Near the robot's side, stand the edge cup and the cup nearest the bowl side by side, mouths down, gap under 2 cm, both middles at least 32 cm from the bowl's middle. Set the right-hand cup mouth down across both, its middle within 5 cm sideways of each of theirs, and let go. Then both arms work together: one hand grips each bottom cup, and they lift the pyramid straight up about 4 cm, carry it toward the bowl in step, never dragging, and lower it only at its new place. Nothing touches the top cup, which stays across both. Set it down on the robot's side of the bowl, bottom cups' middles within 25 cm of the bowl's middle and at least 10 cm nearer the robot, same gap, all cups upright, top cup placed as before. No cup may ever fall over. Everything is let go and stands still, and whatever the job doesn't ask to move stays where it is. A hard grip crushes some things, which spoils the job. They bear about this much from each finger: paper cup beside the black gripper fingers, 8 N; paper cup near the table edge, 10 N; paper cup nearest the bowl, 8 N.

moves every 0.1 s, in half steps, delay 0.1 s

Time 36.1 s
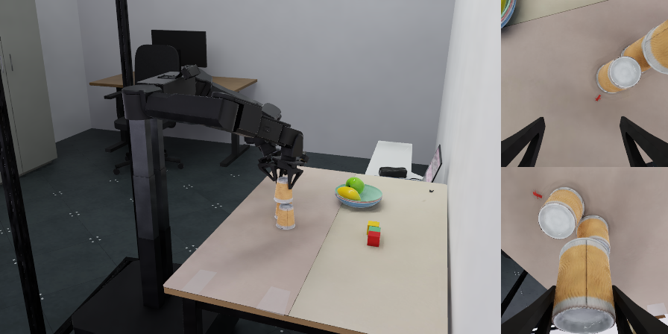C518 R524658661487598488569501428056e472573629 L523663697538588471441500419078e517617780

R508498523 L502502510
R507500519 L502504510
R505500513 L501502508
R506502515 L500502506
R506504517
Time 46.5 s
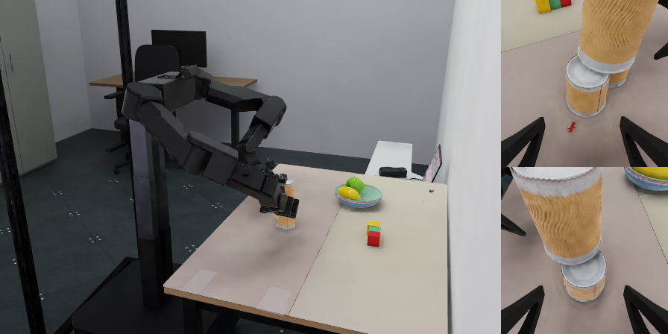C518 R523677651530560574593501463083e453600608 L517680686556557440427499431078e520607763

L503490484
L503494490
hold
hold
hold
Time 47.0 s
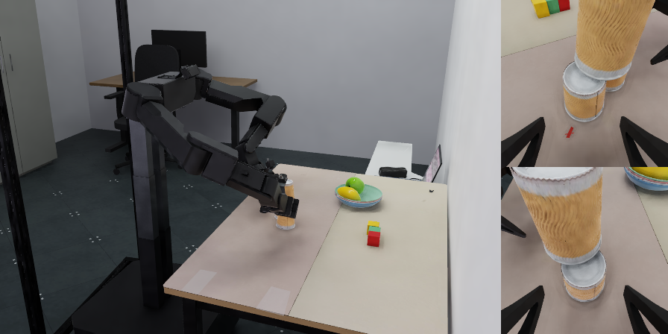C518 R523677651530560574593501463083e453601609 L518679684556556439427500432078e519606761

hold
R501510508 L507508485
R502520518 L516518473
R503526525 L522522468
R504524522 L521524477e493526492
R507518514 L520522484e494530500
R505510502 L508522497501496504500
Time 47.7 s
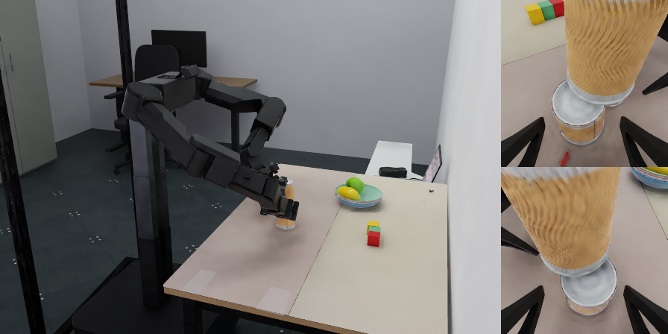C518 R524681656529560575593501463083e455603611 L522681677557554438426501433078e519607757

R503508503 L505518496
R503510501 L504512488
R502512506 L506512487
R502514506 L505514490e494520502
R501510504 L502514495e495522508
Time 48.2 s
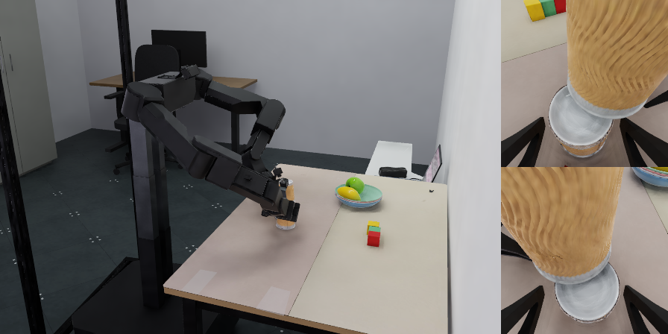C518 R525683657529560575593501463083e456605612 L525684675557554439426501432078e518609756

R503510501 L500518500
R505510502 L506514498
R503508501 L506508498
R500506500 L500506500
R499504496 L493504498
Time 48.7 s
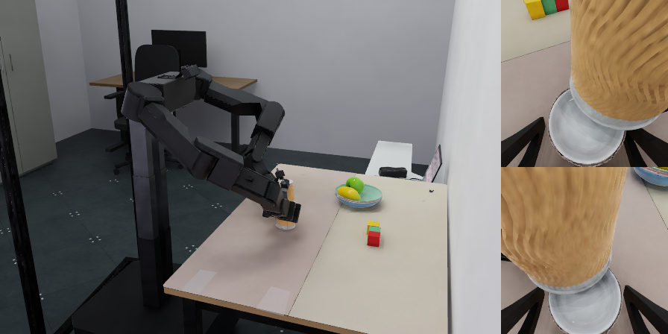C518 R526685659529559575593501463083e457606614 L527686674557555439427501432078e517611757

R499504496 L493504498
R499504496 L493504498
R499504496 L493504498
L493504498
L496502500
hold
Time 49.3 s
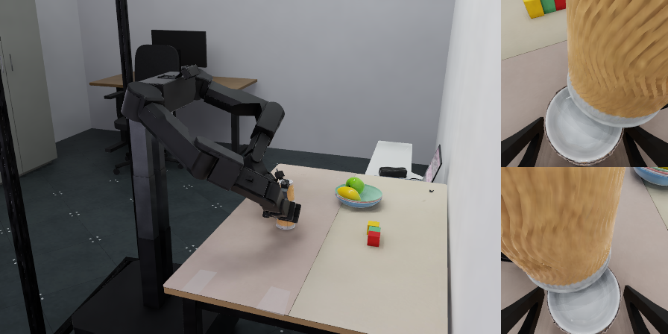C518 R526685658530560575593501463083e457606614 L526686674557555439427501432078e517612757

hold
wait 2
R500500500500500500475 L500500500500500500481
R499500498500500500475 L500500500500500500481
R499500498500500500487 L500500500500500500491
hold
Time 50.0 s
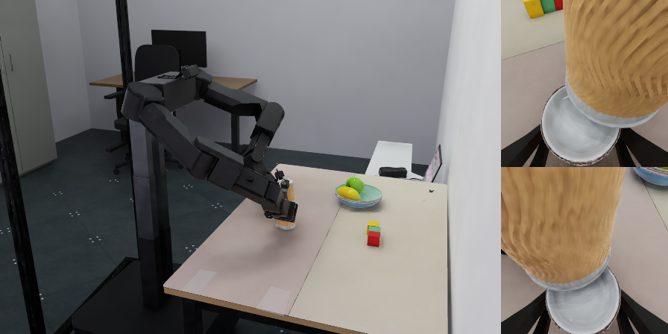C518 R526685658530560575593501463059e457606614 L526686674557555439427500432061e517612757

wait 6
R499496498 L501498502
R499492498 L499494503
R502482499 L501484504
R501472497 L502476506
R500462496 L502466506
R504448499 L508456504
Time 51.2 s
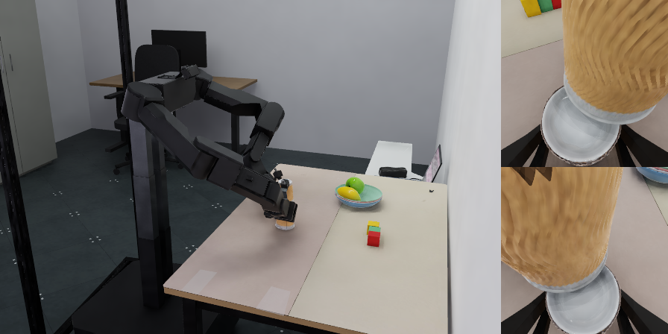C518 R525685658529561574593502463059e457605613 L524685674556556439426500433061e517611757

R510442503 L512454504e509478520
R507444508 L512460508e508482523
R507454506 L511472513
R506460504 L511478513
R508468504 L515484512
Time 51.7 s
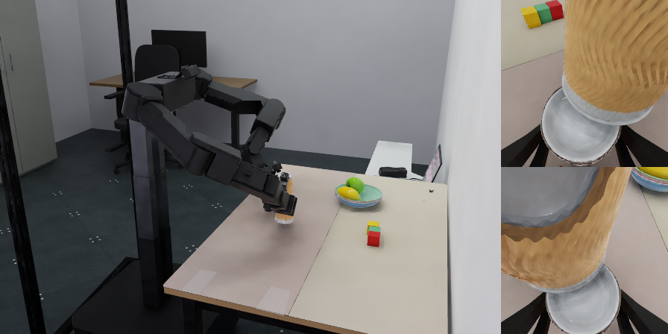C518 R525678657528561574593502463059e455601610 L523678673555555438426500433061e518608758

R508474504 L515488512
R506476504 L514494514
R506478504 L514494514
R508476504 L516494513
R508476504 L516494513
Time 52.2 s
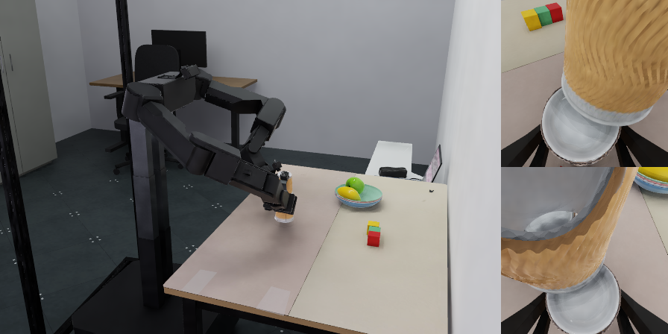C518 R525677657529561574593502463059e455600610 L524677673556555438426500433061e519607758

R507482502 L512494508
R503490501 L505496502
hold
hold
hold
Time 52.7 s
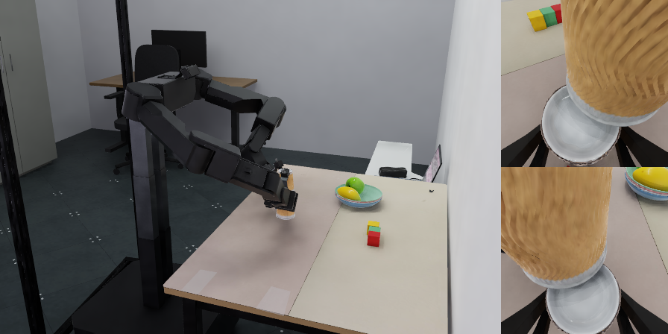C518 R525674658529560574593501463059e454600610 L525676674557555439426500432061e519607760

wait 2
R504500505 L504500505
R507500508 L506500511
R514500520 L514500520
R521500528 L519502527
R532500546 L528502541
R540502551 L533504550
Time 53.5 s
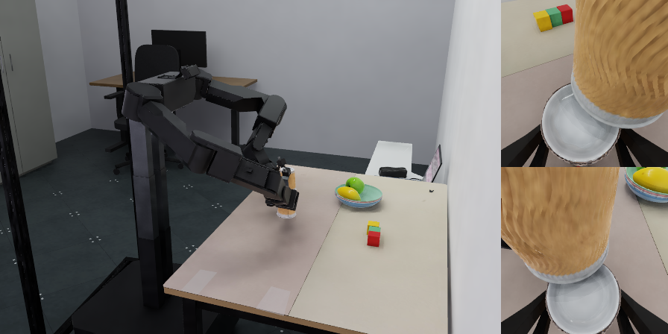C518 R528674662529560575593501463059e457600612 L529676679556555438427499432061e520605765

R542502551 L535504553
R541504547 L536502551
R540504545 L531502548
R541504547 L533502550e499496554
R541504547 L534504551e497498556
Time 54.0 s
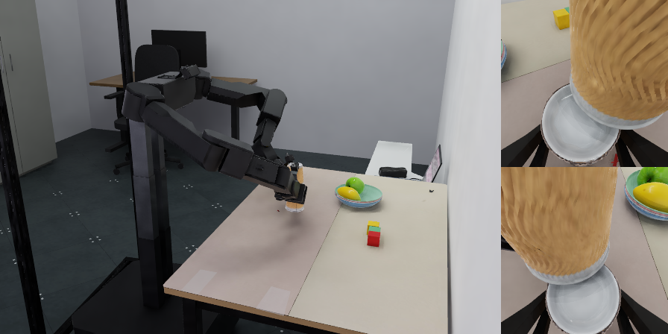C518 R536674673529560575593501464059e464601620 L537675690556555438426500432061e521601776

R539506548 L533508554
R539506548 L534506551
R539508548 L534508551
R532508541 L539504548
R527508533 L539504541e491504540
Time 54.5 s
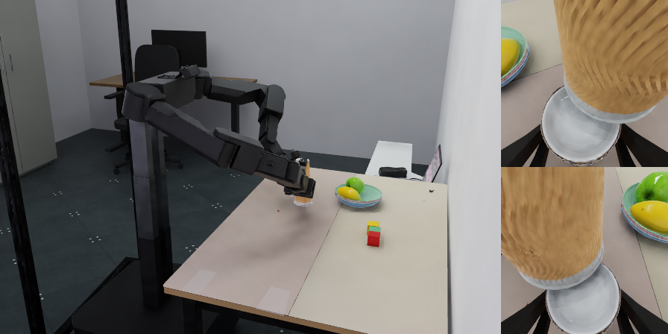C518 R545673685529560575593500464059e472602630 L543675701555555437426498433061e520599787

R518510519 L526506529e492512531
R513512512 L518506519
R505516509 L502522510
R503520508 L500526504
R500536506 L499540503
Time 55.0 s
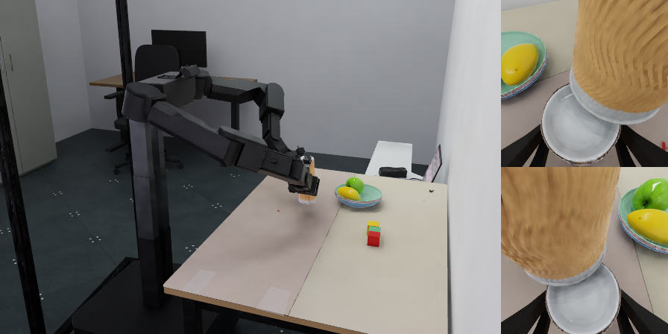C518 R549673688530560575593500463059e475603636 L549674706557555438427499432061e519599793

R496550508 L497548499
R492560507 L497548499
R489548504495500504500 L495532491e495530493
R492538501 L491526486e495528493
R492532503 L491526488
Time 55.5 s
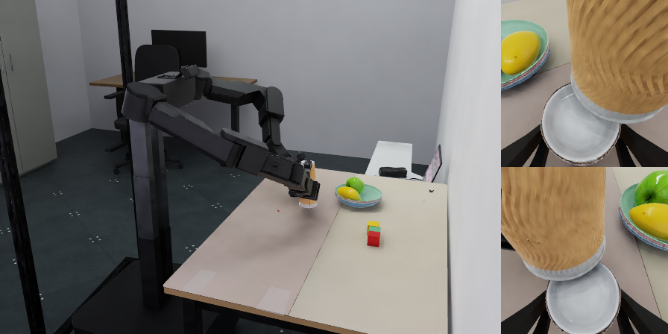C518 R550678689531559575592499462059e476606640 L550681708558555439427500431061e518603793

R491538503 L495528491
R491544505 L495526487
R491542505 L493526486
R491540503 L490524484
R492536503 L491524486
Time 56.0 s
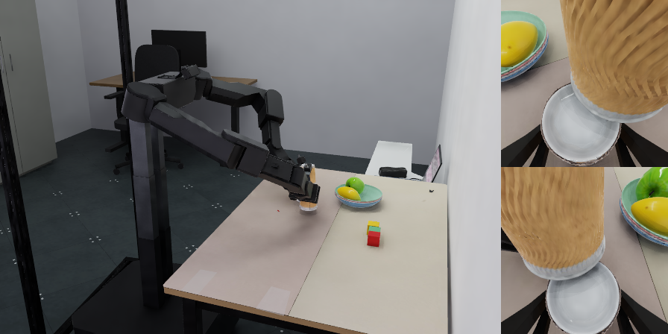C518 R550681689531559575593499462059e477608642 L550684708558555440428500431061e518606792

R491532503 L491518486
R491528503 L490516489
R491524503 L491512488
R491524503 L491512488
R489524506 L490512489
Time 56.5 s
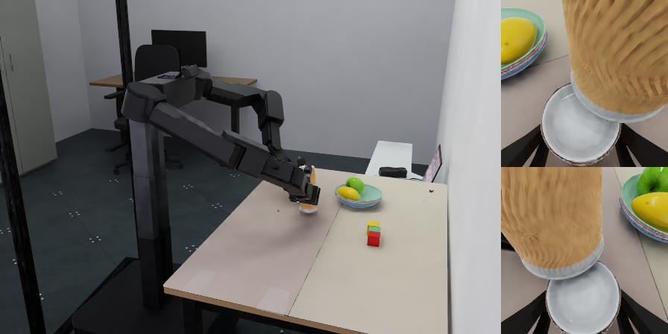C518 R550682689532559574592499462059e477608643 L550685708558555440428500431061e518607792

R489522506 L489512487
R491518505 L490510491
R496508501 L496504495
hold
hold
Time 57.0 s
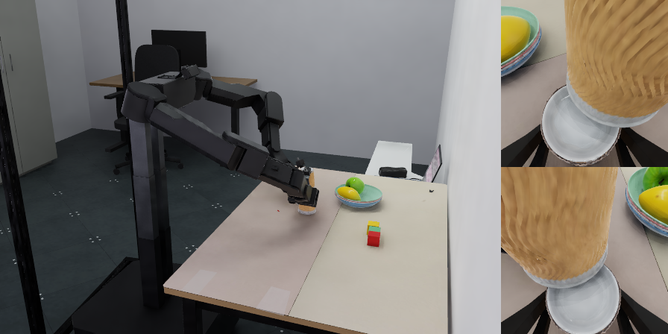C518 R549685690530560574593500462059e477609644 L549686706557555439427500432061e518608791

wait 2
R500502500501500502521 L499502498500500500519
R500502500501500502521 L499502498500500500519
R502502499500500500513 L499502498500500500511
L500500500
hold
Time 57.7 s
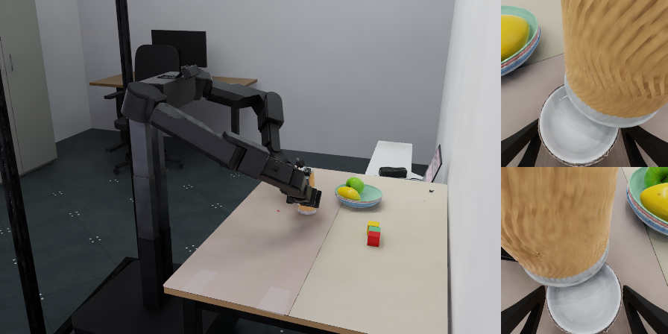C518 R549685690530560574593500463079e478610644 L549687706557555439427500432079e518608790

hold
hold
R501496497 L500496506
R503494490 L500494511
R501488480 L494488519
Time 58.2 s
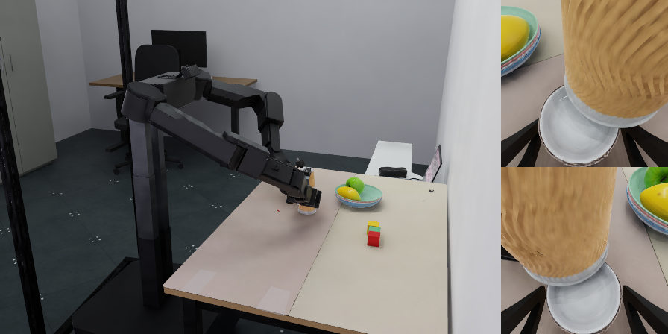C518 R548685689529560575593501463079e477609644 L549687706557555439427500432079e518608791

R499484475 L489484523
R492472467 L479476535
R489462453 L476472545
R490448444 L469462548
R491440446 L463454550
